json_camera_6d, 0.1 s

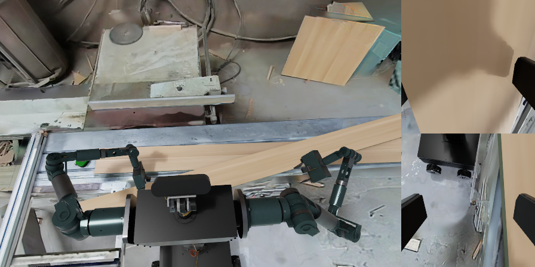R 560 233 1273, -41 52 75, -23 -85 47, 80. L -324 332 1310, 17 89 41, 22 37 -90, 80. Camera 1328, 0 -47 -88
{"right": {"position": [0.560, 0.233, 1.273], "rotation": [-0.883, -0.021, -0.469, -0.228, -0.854, 0.468], "gripper": 0.080}, "left": {"position": [-0.324, 0.332, 1.310], "rotation": [0.959, -0.248, 0.134, 0.222, 0.372, -0.901], "gripper": 0.080}}

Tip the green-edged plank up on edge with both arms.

{"right": {"position": [0.560, 0.233, 1.273], "rotation": [-0.883, -0.023, -0.469, -0.227, -0.853, 0.469], "gripper": 0.080}, "left": {"position": [-0.324, 0.332, 1.310], "rotation": [0.959, -0.248, 0.134, 0.223, 0.372, -0.901], "gripper": 0.074}}
